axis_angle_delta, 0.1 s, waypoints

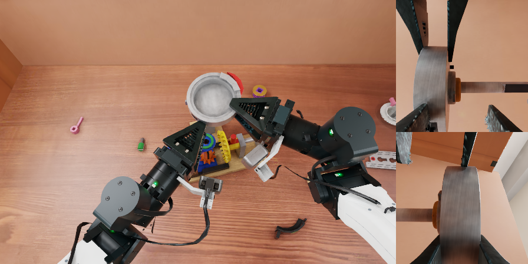R 339 -22 341, 39 91 10, -22 -1 98, 26. L 301 45 310, 81 -57 12, 17 5 -98, 47. Camera 54 8 754, 49 8 -87, 5 -100 -6

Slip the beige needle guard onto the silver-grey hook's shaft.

right position: 0.1 -0.3 -0.1; rotation: 0.16 0.33 -0.93 2.7; gripper: 0.0
left position: 0.3 -0.2 2.1; rotation: -0.47 -0.85 -0.24 2.8; gripper: 4.9
